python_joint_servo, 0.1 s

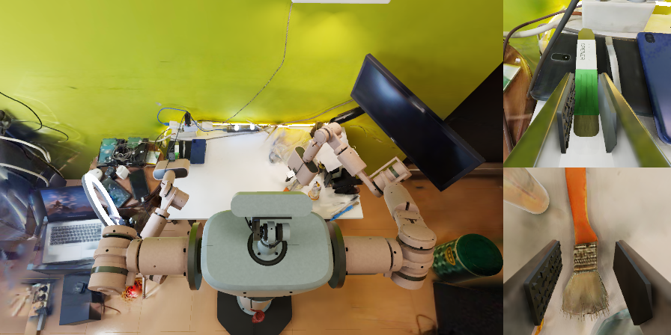R joints -39 77 42 -67 61 97 -78, 422 -161 51, -18 25 -95, 90 44 -5, 41. L joints -86 -87 115 -103 31 52 -40, 576 390 40, 81 7 -58, 9 -100 1, 18. Camera -160 49 1291, 47 -2 -88, -1 -100 2
right.servo_j([-0.684, 1.341, 0.735, -1.161, 1.062, 1.695, -1.362])
right.gripper.move(0.041)
left.servo_j([-1.500, -1.512, 2.014, -1.801, 0.539, 0.906, -0.706])
left.gripper.move(0.018)

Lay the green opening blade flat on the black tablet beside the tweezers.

right.gripper.move(0.042)
left.servo_j([-1.514, -1.487, 2.004, -1.754, 0.522, 0.879, -0.735])
left.gripper.move(0.003)
